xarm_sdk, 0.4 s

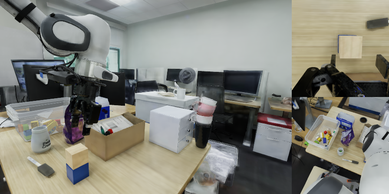R 370 -185 164, -20 6 -98, 7 100 4, 70. Camera 138 -597 360, 81 56 -19, 57 -82 3
arm.set_servo_cartesian([369.9, -185.4, 164.5, 177.5, -11.6, 176.7])
arm.set_gripper_position(664)

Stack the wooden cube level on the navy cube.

arm.set_servo_cartesian([351.6, -187.0, 228.6, 179.9, -12.3, 175.5])
arm.set_gripper_position(665)
